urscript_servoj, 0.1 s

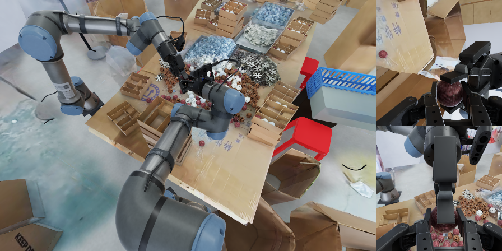R joints -61 -82 -118 -14 142 -28, 402 -162 444, 6 94 -35, 100 -7 0, 38. L joints -121 -104 -86 -40 39 -47, 403 -162 442, -6 -88 -48, -3 -48 88, 36. Camera 34 -604 987, 34 38 -86, 75 -67 0
servoj([-1.0634, -1.4344, -2.0559, -0.2403, 2.4776, -0.4940]) # right
rq_move(144) # right
servoj([-2.1102, -1.8218, -1.5061, -0.7008, 0.6777, -0.8229]) # left
rq_move(151) # left

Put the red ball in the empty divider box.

rq_move(235) # right
servoj([-2.1096, -1.8218, -1.5059, -0.7023, 0.6758, -0.8212]) # left
rq_move(255) # left
